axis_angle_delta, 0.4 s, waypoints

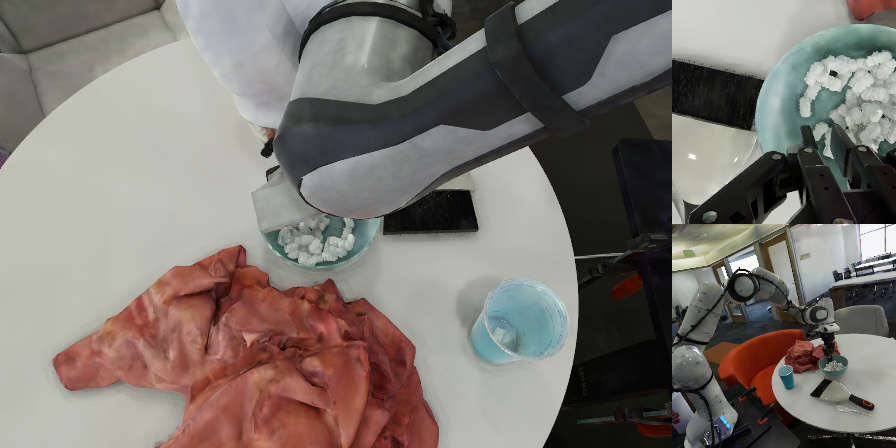R 618 -127 107, -21 -8 -98, 94 27 -22, 18. Camera 599 162 606, 3 -45 -89, -100 -7 0

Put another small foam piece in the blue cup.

position: 0.6 -0.6 -1.6; rotation: 0.40 0.52 -0.76 2.7; gripper: 1.9
